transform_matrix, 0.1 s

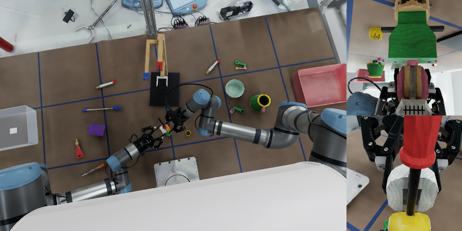R 309 3 131, -31 65 -70, 90 44 0, 46. L 292 38 190, 43 -87 -26, 90 44 -1, 45. Camera 155 -8 1347, 18 -3 -98, -18 -98 -1
right matrix: -0.308 0.899 -0.313 0.309 0.624 0.439 0.647 0.003 0.718 0.004 -0.696 0.131; gripper: 0.046
left matrix: -0.120 0.897 0.425 0.292 0.232 0.442 -0.867 0.038 -0.965 -0.005 -0.261 0.190; gripper: 0.045

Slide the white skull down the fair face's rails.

right matrix: -0.308 0.899 -0.313 0.309 0.625 0.439 0.645 0.003 0.717 0.003 -0.697 0.131; gripper: 0.007
left matrix: -0.121 0.897 0.425 0.293 0.229 0.442 -0.867 0.035 -0.966 -0.007 -0.259 0.190; gripper: 0.005
